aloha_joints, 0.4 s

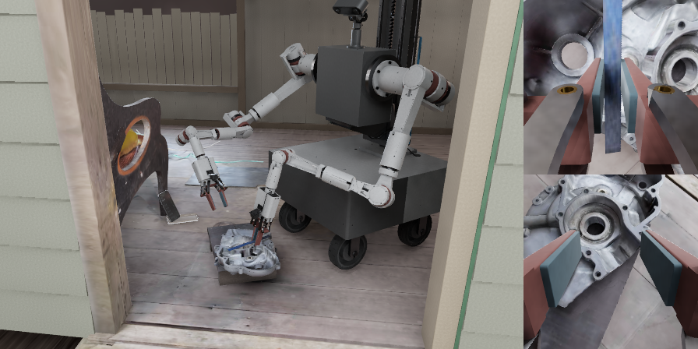R joints 146 -81 -121 -50 68 91 -78, 616 -77 276, -7 61 -79, 99 13 1, 46. L joints -114 -83 150 -95 -16 90 -69, 569 127 209, 22 -10 -97, 12 -98 13, 11. Torso joints 20. Base. Camera 1296 1421 1000, -47 -81 -34, -87 50 0
[-1.990, -1.456, 2.624, -1.666, -0.272, 1.572, -1.209, 0.14, 2.542, -1.406, -2.119, -0.875, 1.189, 1.581, -1.356, 0.58, 0.020, 0.000, 0.000, 0.000]

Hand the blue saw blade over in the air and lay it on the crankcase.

[-1.977, -1.447, 2.637, -1.688, -0.246, 1.575, -1.366, 0.00, 2.542, -1.406, -2.119, -0.875, 1.189, 1.581, -1.356, 0.60, 0.020, 0.000, 0.000, 0.000]
